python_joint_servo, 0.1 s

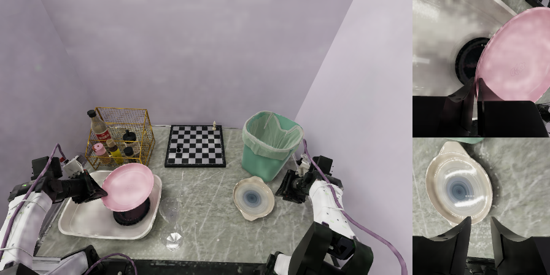R joints -28 76 54 -44 -21 -2, 267 -377 117, 51 13 -85, -28 -91 -30, 30. L joints 26 59 48 -50 27 -8, 230 326 149, 59 -23 -77, 28 -84 47, 5. Camera -99 -64 803, 70 0 -71, 3 -100 2
right.servo_j([-0.485, 1.323, 0.947, -0.773, -0.365, -0.027])
right.gripper.move(0.030)
left.servo_j([0.447, 1.036, 0.844, -0.878, 0.478, -0.131])
left.gripper.move(0.005)

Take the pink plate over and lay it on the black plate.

right.servo_j([-0.513, 1.415, 0.927, -0.716, -0.392, -0.101])
left.servo_j([0.525, 1.037, 0.803, -0.938, 0.529, 0.006])
left.gripper.move(0.000)
